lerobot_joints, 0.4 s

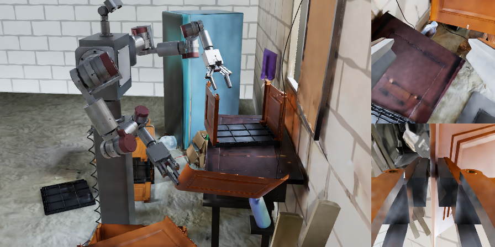R joints 117 -88 -143 -90 -42 120 -73, 336 -400 92, 62 -66 -43, 78 58 24, 8. L joints -8 80 -17 -74 -77 71 -27, 506 -2 388, 35 -52 -78, -83 -56 1, 69. Camera 510 -1777 851, -10 93 -34, 99 10 0
{"right_j1.pos": 117.4, "right_j2.pos": -88.2, "right_j3.pos": -143.0, "right_j4.pos": -90.3, "right_j5.pos": -41.8, "right_j6.pos": 120.4, "right_j7.pos": -72.6, "right_grip.pos": 10, "left_j1.pos": -8.4, "left_j2.pos": 79.8, "left_j3.pos": -17.4, "left_j4.pos": -74.4, "left_j5.pos": -76.6, "left_j6.pos": 70.6, "left_j7.pos": -27.4, "left_grip.pos": 84}

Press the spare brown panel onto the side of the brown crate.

{"right_j1.pos": 121.1, "right_j2.pos": -90.2, "right_j3.pos": -133.5, "right_j4.pos": -103.1, "right_j5.pos": -45.5, "right_j6.pos": 125.4, "right_j7.pos": -80.7, "right_grip.pos": 0, "left_j1.pos": -8.6, "left_j2.pos": 79.5, "left_j3.pos": -17.6, "left_j4.pos": -74.0, "left_j5.pos": -76.9, "left_j6.pos": 70.7, "left_j7.pos": -26.5, "left_grip.pos": 85}
